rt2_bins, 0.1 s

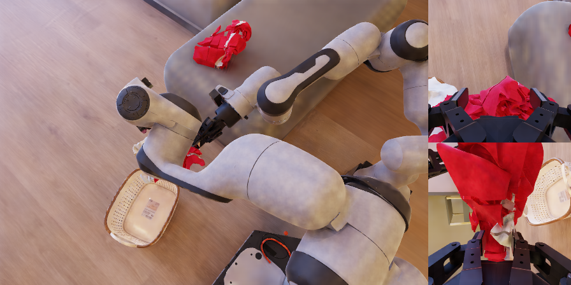R 557 152 417, 17 94 -31, -6 -30 -95, 33. L 689 166 459, 29 -32 -90, -19 -94 28, 85. Camera 284 387 1200, 27 -31 -91, -76 -65 0

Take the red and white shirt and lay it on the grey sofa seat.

0 126 118 134 128 128 128 255 131 133 130 128 128 128 0
